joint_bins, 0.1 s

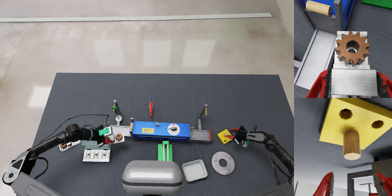R joints 17 106 -94 -153 41 -58, 446 -490 78, 37 44 -82, -77 64 -1, 42. L joints -34 114 -57 -9 49 27, 393 223 200, 13 -62 -77, -98 -20 -1, 44. Camera 62 -3 1261, 48 2 -88, -1 -100 -2

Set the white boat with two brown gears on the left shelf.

128 128 128 128 128 128 120 129 131 124 124 130 134 0
